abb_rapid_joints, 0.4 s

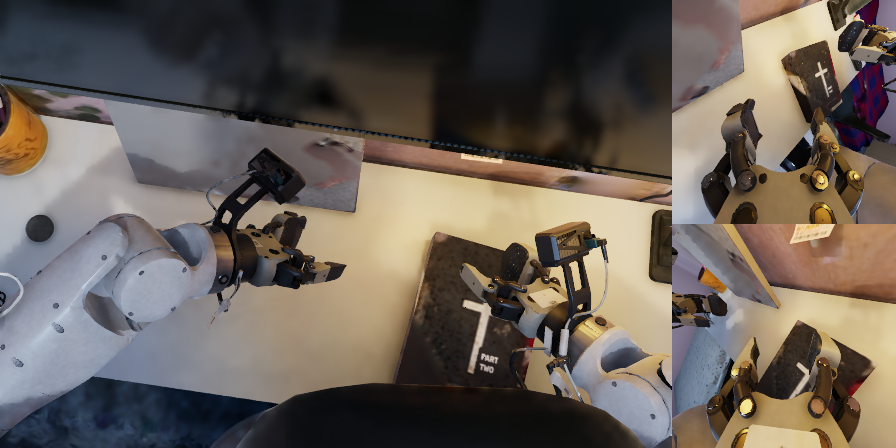R joints -99 -22 65 -126 -11 8 10, 346 -147 156, 62 62 -48, 38 -78 -50, 71. L joints 70 -44 -54 -116 15 3 -51, 341 66 164, 22 -71 -67, -55 -66 52, 71. Camera 196 32 1031, 21 2 -98, 8 -100 0
T_ROB_R: MoveAbsJ [-98.6,-22.5,65.3,-126.2,-11.0,7.7,9.8], vmax, fine, tool0;
T_ROB_R: g_MoveTo 70.7;
T_ROB_L: MoveAbsJ [70.0,-44.2,-53.9,-116.5,15.3,3.4,-51.4], vmax, fine, tool0;
T_ROB_L: g_MoveTo 70.9;

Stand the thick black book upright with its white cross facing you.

T_ROB_R: MoveAbsJ [-106.8,-12.9,70.9,-125.4,-1.6,3.8,5.9], vmax, fine, tool0;
T_ROB_R: g_MoveTo 69.9;
T_ROB_L: MoveAbsJ [64.0,-55.1,-48.6,-112.0,17.5,9.8,-60.0], vmax, fine, tool0;
T_ROB_L: g_MoveTo 70.1;
